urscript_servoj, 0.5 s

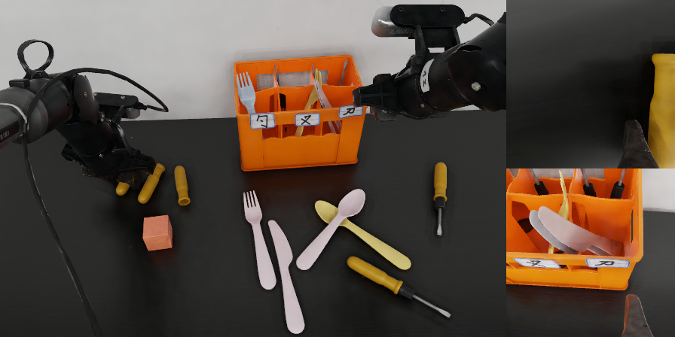R joints 26 102 -83 -18 34 31, 462 -132 175, 65 13 -75, 11 -99 -7, 39. L joints -2 124 -94 -7 48 14, 484 263 14, 23 -8 -97, -26 -96 2, 31. Camera 22 38 557, 66 2 -75, -1 -100 -4
servoj([0.4476, 1.7763, -1.4415, -0.3117, 0.6006, 0.5361]) # right
rq_move(155) # right
servoj([-0.0318, 2.1673, -1.6341, -0.1238, 0.8433, 0.2455]) # left
rq_move(175) # left

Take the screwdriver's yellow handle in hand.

servoj([0.4086, 1.7009, -1.1261, -0.4918, 0.6804, 0.9556]) # right
rq_move(122) # right
servoj([-0.0297, 2.0373, -1.5542, -0.2485, 0.8542, 0.4719]) # left
rq_move(174) # left
